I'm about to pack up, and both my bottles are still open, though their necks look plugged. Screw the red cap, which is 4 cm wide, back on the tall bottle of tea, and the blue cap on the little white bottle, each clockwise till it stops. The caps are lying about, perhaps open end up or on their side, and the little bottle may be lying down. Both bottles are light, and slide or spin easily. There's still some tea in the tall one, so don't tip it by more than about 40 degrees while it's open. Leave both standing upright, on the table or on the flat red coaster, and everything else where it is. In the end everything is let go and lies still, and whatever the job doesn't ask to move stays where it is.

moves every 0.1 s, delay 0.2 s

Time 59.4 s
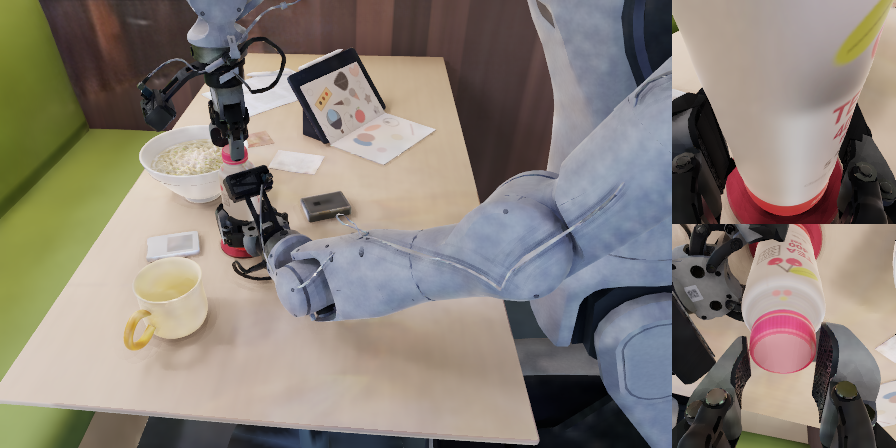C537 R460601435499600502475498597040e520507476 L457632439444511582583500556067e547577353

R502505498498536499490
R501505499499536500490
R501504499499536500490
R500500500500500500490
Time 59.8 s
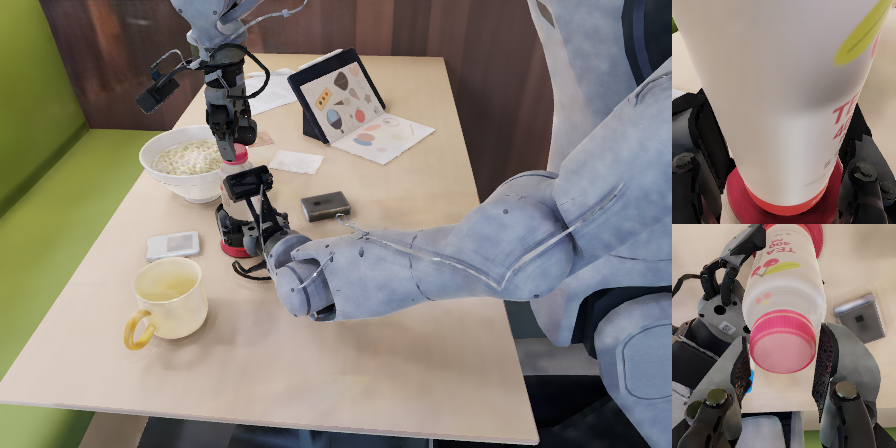C537 R460601435500600501531499595040e520510478 L457632439444511582583500556067e547577353

R500500500500500500490
R501500500500508500490
R501501499499503500490
hold
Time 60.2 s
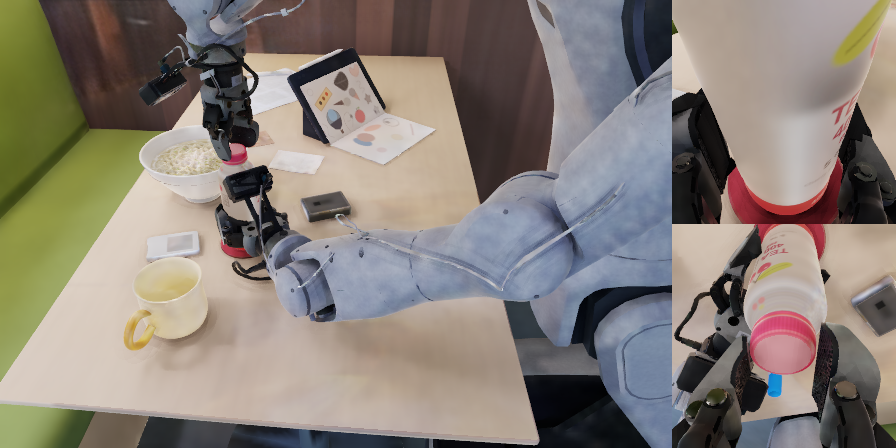C537 R460601435499600500541500591040e520509478 L457631439444511582583500556067e547577353

Re500506503
Re500506503
hold
hold
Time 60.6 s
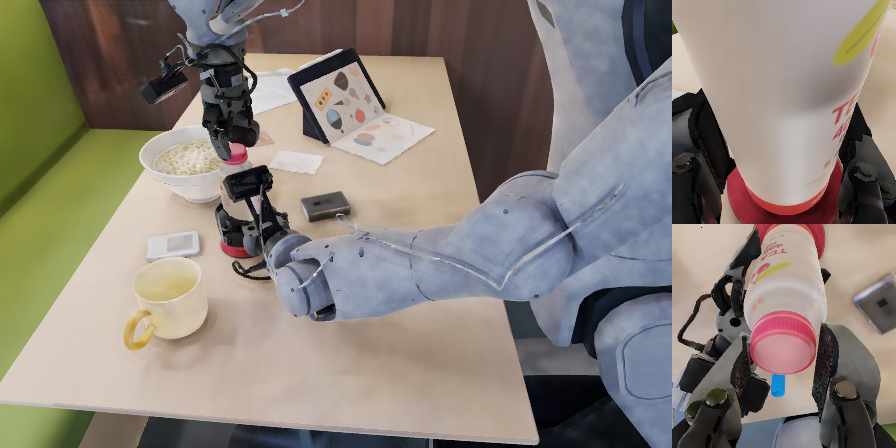C537 R460601435499600500541500591040e520510479 L457631439444511582583500556067e547577353

hold
R500502499
R500502499499505500490
R501502499499509500490e499487490
R501502499500510500490
R501501499501509499490
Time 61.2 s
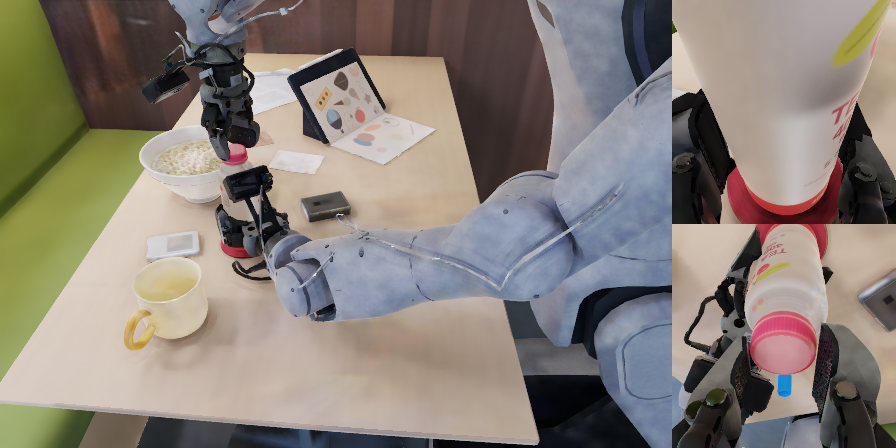C537 R459601435499600498549502587041e520509478 L457632439444511582583500556067e547577353

R502501498501505499490e499491490
R502502498
R502502498
R502502498
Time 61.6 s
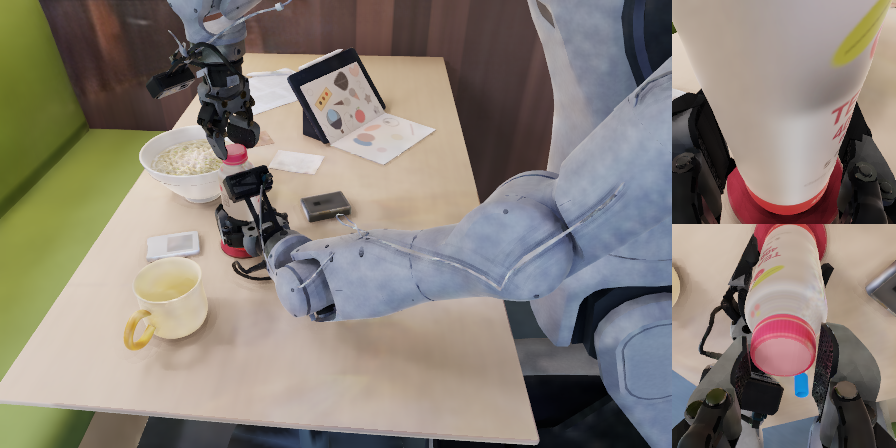C537 R459601435499600500557501582040e520504475 L457632439444511582583500556067e547577353

R502502498
R502502498
R502502498
R502502498
R502502498499507499490
R503502499499515499490
R500500500500500500490
R500500500500500500490
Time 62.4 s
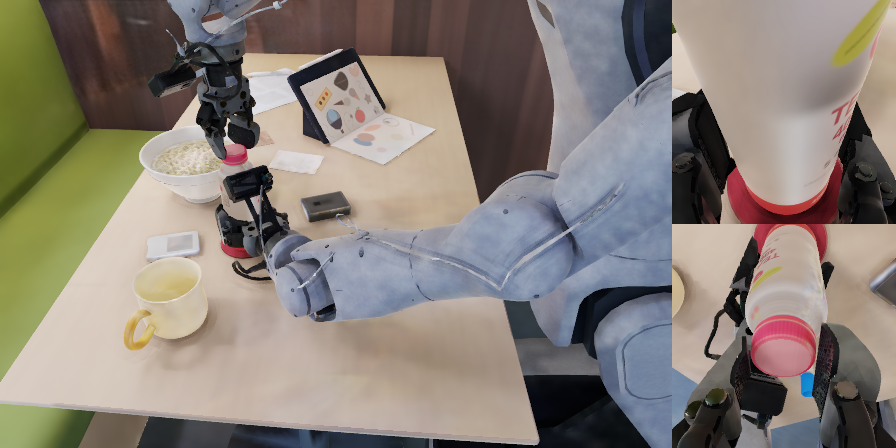C537 R459601436499600499566501575041e520503474 L457632439444511582583500556067e547577353

R501501500500505500490
R501501499
hold
hold
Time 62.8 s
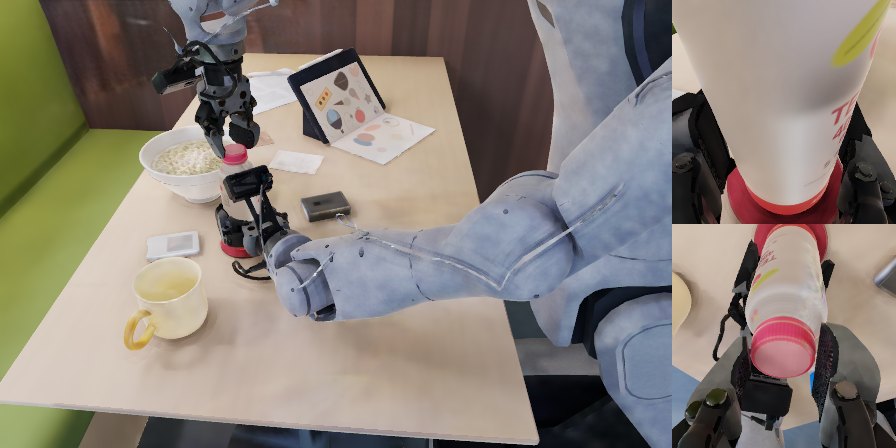C537 R459601436499600499566502575040e520502473 L457631439444511582583500556067e547577353

hold
R500501499500500500528 L500500501500500500540
R500501499500500500528 L500500501500500500540
R501501499500499499524 L500499500500500500535
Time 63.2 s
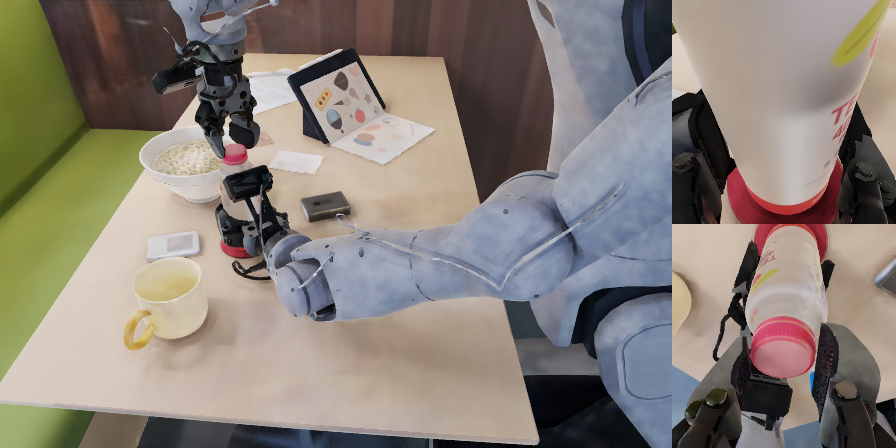C537 R459601436499600499567502575052e520502473 L458631440444511582583500556082e547577353

R500500500500500499507 L498500497500500500515
L498500497
L498500497
L498499499
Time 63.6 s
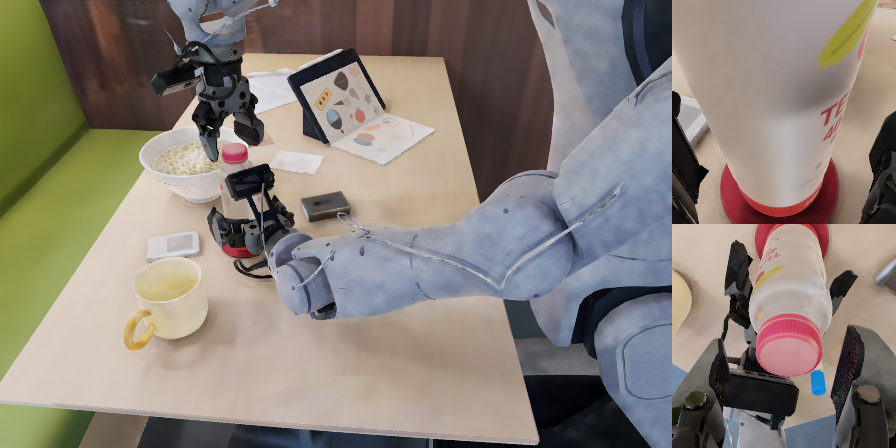C537 R459601436499600499567501575068e520502473 L458632440445511583583500556107e547577353

L499499499
R501495501 L502498495
R501489501 L506497490
R500476502 L514498480
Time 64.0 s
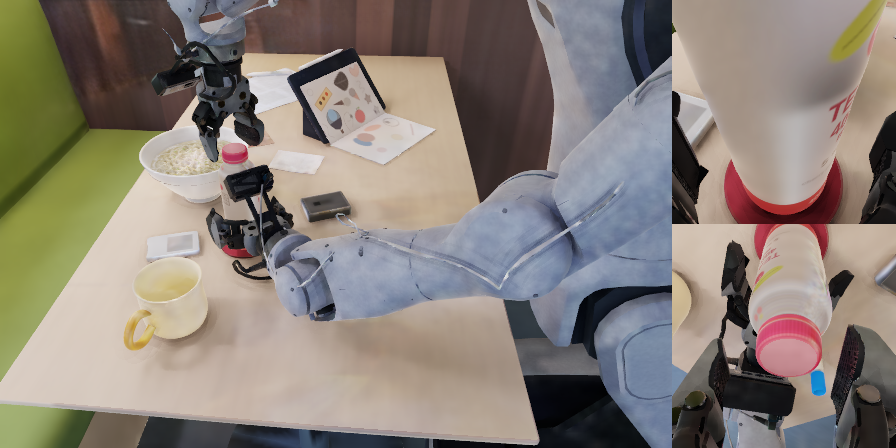C537 R459601436500600499567501575068e521501473 L457631439445511583583501556107e549578351

R499466504 L519496474
R498475504 L513499482
R498476506 L513496484
R502471509e511474496 L515490480
